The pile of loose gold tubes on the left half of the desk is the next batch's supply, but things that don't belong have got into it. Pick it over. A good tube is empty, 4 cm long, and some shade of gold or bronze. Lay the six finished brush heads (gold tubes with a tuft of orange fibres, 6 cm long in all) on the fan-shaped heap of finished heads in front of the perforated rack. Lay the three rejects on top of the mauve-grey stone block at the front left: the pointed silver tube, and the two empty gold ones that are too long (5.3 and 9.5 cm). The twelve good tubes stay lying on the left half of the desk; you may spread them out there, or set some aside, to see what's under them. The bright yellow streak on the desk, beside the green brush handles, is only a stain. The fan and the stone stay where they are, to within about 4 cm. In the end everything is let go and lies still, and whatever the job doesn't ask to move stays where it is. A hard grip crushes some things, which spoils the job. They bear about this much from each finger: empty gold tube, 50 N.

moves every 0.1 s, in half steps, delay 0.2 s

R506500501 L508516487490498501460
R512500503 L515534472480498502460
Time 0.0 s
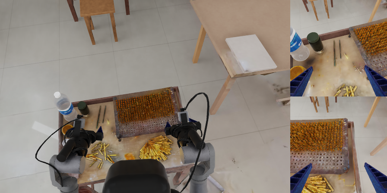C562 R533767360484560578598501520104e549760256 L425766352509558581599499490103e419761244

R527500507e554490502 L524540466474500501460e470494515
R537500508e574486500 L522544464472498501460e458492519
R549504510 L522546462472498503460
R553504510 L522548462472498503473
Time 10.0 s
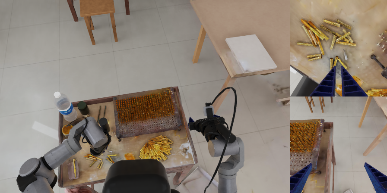C562 R561767366484560578598501520104e572753256 L440798330496600503554500584012e392728286

L507512505500494500500e504484515
L507510505500494500500e502480516
L501508506500494502500
L506508505498496502500
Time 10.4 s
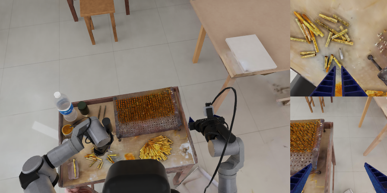C562 R561767366484560578598501520104e572753256 L442800331496600503549499587012e393728288

L507510505498494500500
L506506505
Le499488508
Le497488506
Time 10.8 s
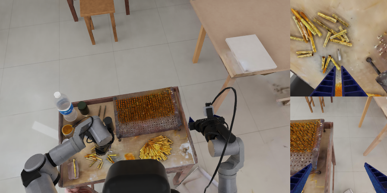C562 R561767366484560578598501520104e572753256 L443802332496600502546500589012e395727289

L496500502
hold
hold
L496516500500490502500
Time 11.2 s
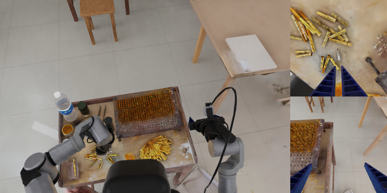C562 R561767366484560578598501520104e572753256 L443802332496600502545500589012e395726290

L496532500500480502500
L498540498500478500500
L496538498500478500500
L496532496498486500500
L498528496498492500500
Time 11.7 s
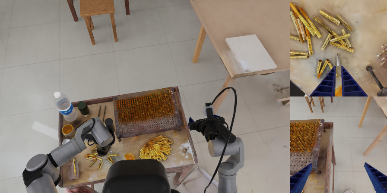C562 R561767366484560578598501520104e572753256 L442808333495600502533499594012e396729289

L500522500
L500516498
L500508498500500500487
L500504498500502500487
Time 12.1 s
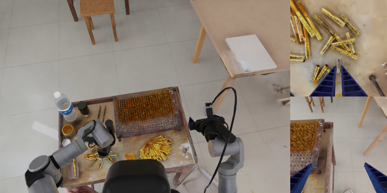C562 R561767366484560578598501520104e572753256 L442813333495600501527500596012e397731288

hold
hold
L500490498
L500480498
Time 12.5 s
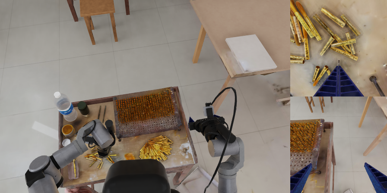C562 R561767366484560578598501520104e572753256 L442813333495600502528500596003e397731288

L500462500
L502448504
L502446504
L502450502
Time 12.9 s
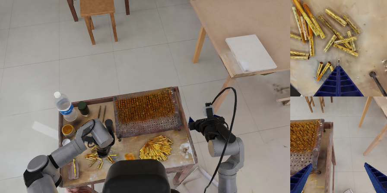C562 R561767366484560578598501520104e572753256 L442808332494600501528501596003e396729288

L502470502
L502488504
hold
hold
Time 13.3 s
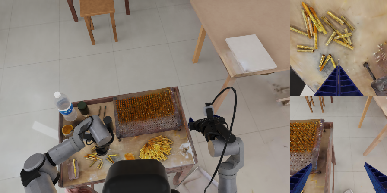C562 R561767366484560578598501520104e572753256 L442801332495600501528500596003e394726289

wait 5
L483494494500506500497
L465486486502514500497
L450490478502520502497
L447496474500524500497
L443498473500522500497
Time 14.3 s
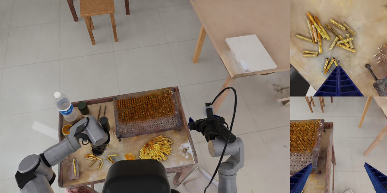C562 R561767366484560578598501520104e572753256 L437799331494600503535500594003e390724287

L443498473502522502497e451470466
L443500473500524502497e454470465
L441504471500524502497
L441504471500522500497
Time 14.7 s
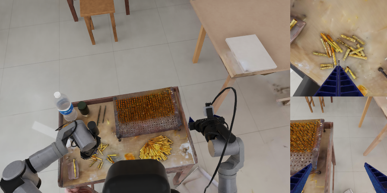C562 R561767366484560578598501520104e572753256 L425797326494600505551499586003e380719280

L443502471500524500497
L443504473502522502497
L443506471502522502497
L441510471500524502497
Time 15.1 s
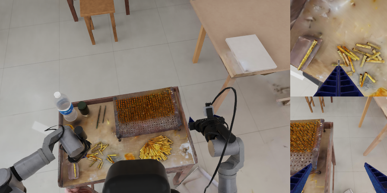C562 R561767366484560578598501520104e572753256 L412798321494600506565499576003e371713272

L441512473500522502497
L448516476500520500497
L452520476500520500497
L464524482500514502497e491500473
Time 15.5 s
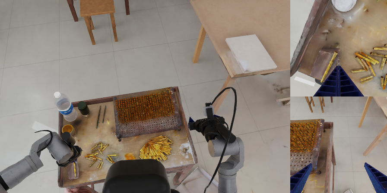C562 R561767366484560578598501520104e572753256 L400799316494599509577500563003e366707264

L474528485500510502497e496512481
L489524491
L493520495
L498514498498500500514
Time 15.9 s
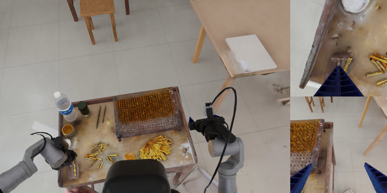C562 R561767366484560578598501520104e572753256 L393804313494599510583500555003e364706259

L498508496498500500507
L500502496
L500498496
L502482496
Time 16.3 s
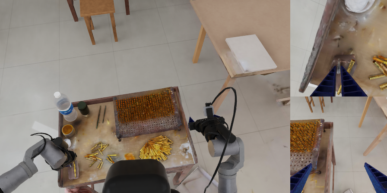C562 R561767366484560578598501520104e572753256 L393805313494599509583500555011e364706259

L502468496
L502460498500500500514
L502458496500500500514
L502476498502500500508
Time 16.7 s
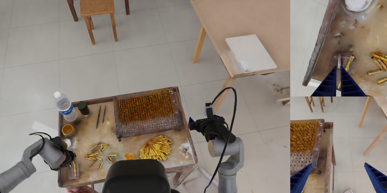C562 R561767366484560578598501520104e572753256 L393801312494599509583500555012e364704258

L502494502
hold
hold
hold
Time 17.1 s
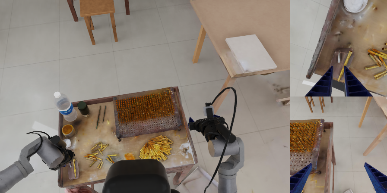C562 R561767366484560578598501520104e572753256 L393797311494599509583500556023e363701258

L515496508502516500490
L532490518502532498490
L541492525504538498494
L541496525504538498500
L542500523502538498500
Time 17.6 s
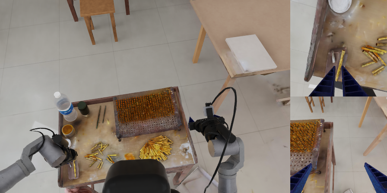C562 R561767366484560578598501520104e572753256 L398795315496599512592499539014e364702260

L539500527504536500500
L539502527504536500500
L541502525504536498500
L539502525504536500500
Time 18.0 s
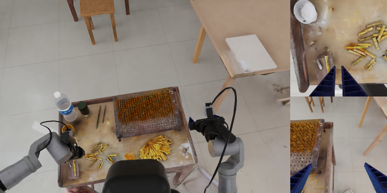C562 R561767366484560578598501520104e572753256 L407795320501599515599497512014e366706265

L539502527504538500500
L539502527504538498500
L537504526504536498500
L539504525504536500500e520526522
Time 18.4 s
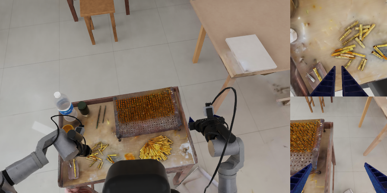C562 R561767366484560578598501520104e572753256 L415795325505598517599497487014e369709269

L541504525504536500500e522526523
L541504527504536498500
L537506528504536498500
L539508525502536498500
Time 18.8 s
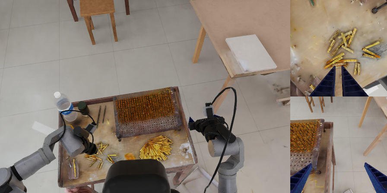C562 R561767366484560578598501520104e572753256 L423796330511598518592498460014e373714274

L539508525504536500500
L522506515502520500500
L519508512502516500500
L521510514502522500500
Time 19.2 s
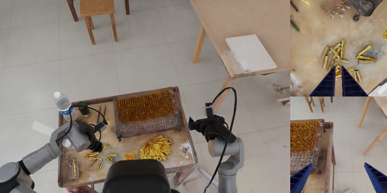C562 R561767366484560578598501520104e572753256 L431798335516597518578498438014e378716280

L522508515502522498500
L513506510500512498500
L509508505500510500500
L509510505502512500500
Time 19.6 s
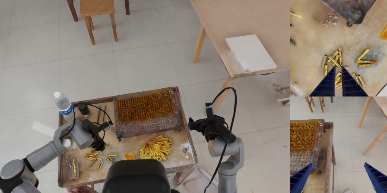C562 R561767366484560578598501520104e572753256 L435799338518597517570499428014e380718282

L509512505502510500500
L507510505500510500500
L508510503500510500500
L507510505502510500500
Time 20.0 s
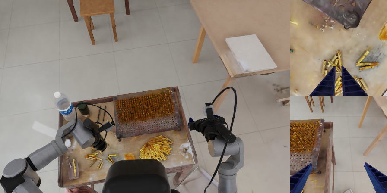C562 R561767366484560578598501520104e572753256 L437801339520597516563500422014e381719283

L506508503502508500500
L502504502
hold
hold
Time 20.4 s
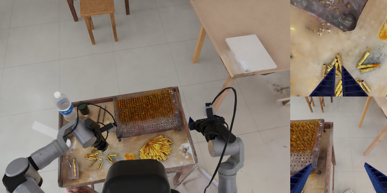C562 R561767366484560578598501520104e572753256 L438802340521597516559500420014e383720284

hold
L504516502
L506532505500496500500
L506538503498494500500
L504538500498494500500
L504532502
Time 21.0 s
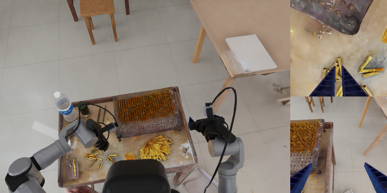C562 R561767366484560578598501520104e572753256 L439806341521596516560501420014e384721284

L502528500
L502520500
L500516498
L500510498500500500492
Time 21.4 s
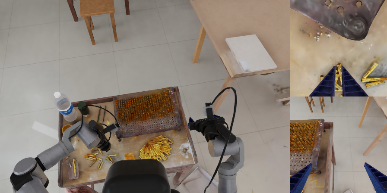C562 R561767366484560578598501520104e572753256 L440812342521596517562500421014e387724284

L498506498498500500492
L500502498
hold
L498490496
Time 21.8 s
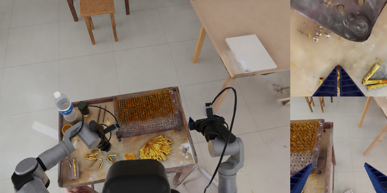C562 R561767366484560578598501520104e572753256 L440813342521596516562500421006e387725285

L498480496
L500462500
L502448504
L502446504
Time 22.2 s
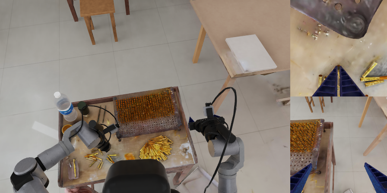C562 R561767366484560578598501520104e572753256 L440811341520597515562499421006e386724285

L502450502
L502470502
L502488504e500504498
Le502508496
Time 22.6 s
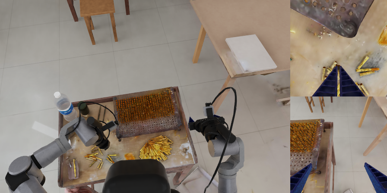C562 R561767366484560578598501520104e572753256 L440801341520597516562500421006e384720285

hold
hold
hold
L483494486500486500500
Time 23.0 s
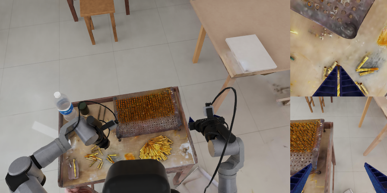C562 R561767366484560578598501520104e572753256 L440800342521597516562500421006e384720284

L469486474500474500500
L456488465500470502500
L452492460500466502500
L447496456498464500500
L449498456498466500500
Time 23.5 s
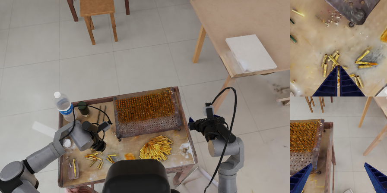C562 R561767366484560578598501520104e572753256 L431798335516597520578500438006e377718278

L448498458500464500500
L451498456500464500500
L449500456500464500500
L448500458500464500500e476488447
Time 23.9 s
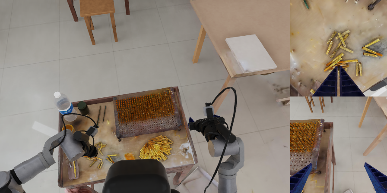C562 R561767366484560578598501520104e572753256 L421798327510597522591500459006e371715269

L449502456498466500500e478486449
L449504456498464500500
L448506458500464500500
L448508458500464500500
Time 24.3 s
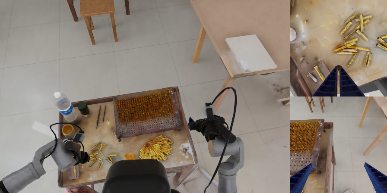C562 R561767366484560578598501520104e572753256 L410798319504597524599500485006e365711259

L452512460498466500500
L456516463498468502500
L467522472500474502500
L476526479500482500500
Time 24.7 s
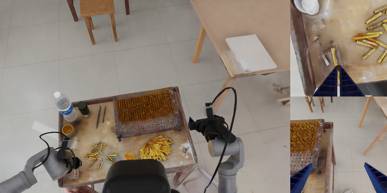C562 R561767366484560578598501520104e572753256 L400800310497597523599500511006e362705252

L487522488500490498500
L495520493
L498512498500500500506
L500506498498500500506
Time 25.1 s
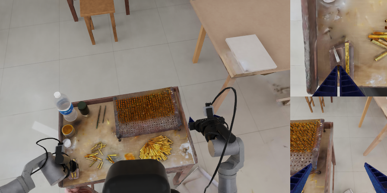C562 R561767366484560578598501520104e572753256 L395805307495597523597500522006e362705248

L500498500
L500496498
L500480496
L503466492
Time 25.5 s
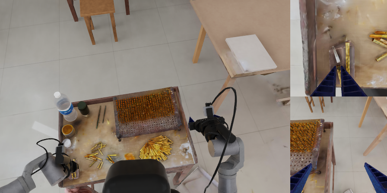C562 R561767366484560578598501520104e572753256 L395806307495597523597500522011e362705248

L503460492502500500512
L503460490500500500512e495468491
L503476494500500500507e499486494
L500492500
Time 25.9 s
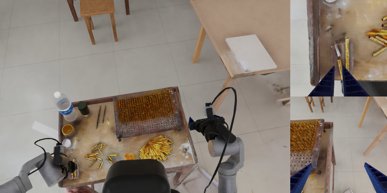C562 R561767366484560578598501520104e572753256 L396799305495597523597500523019e361700248

hold
hold
hold
L509492509500516500494
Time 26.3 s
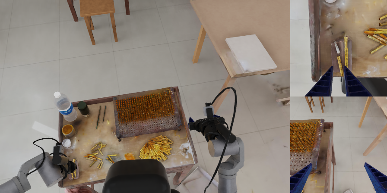C562 R561767366484560578598501520104e572753256 L396797305495597523597500523023e361699247

L518488516500532500494
L524490523502534500500
L524496523502534500500
L528500523500536498500
L525500525500534498500
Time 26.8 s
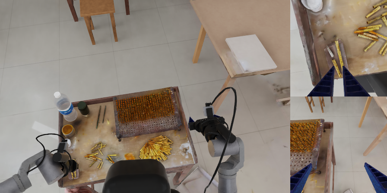C562 R561767366484560578598501520104e572753256 L400795308499597524600501501018e361699249

L525500525500534500500
L526502523500534500500
L526502523500534498500
L526502523500534500500
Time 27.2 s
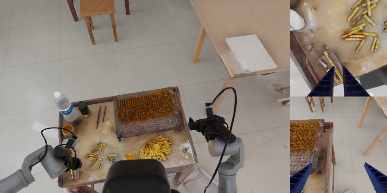C562 R561767366484560578598501520104e572753256 L405795313506597523597500474018e362703253

L525502525500534500500
L528502523500536498500
L523504525500534500500
L524504523500534500500
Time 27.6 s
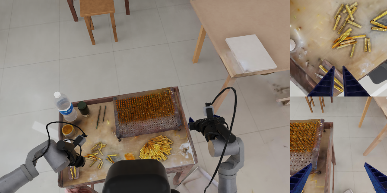C562 R561767366484560578598501520104e572753256 L411796317513597521586500449018e364707257

L526504523500536500500
L526506523500534500500e515528524
L526508523500534498500e517528524
L526508523502534498500
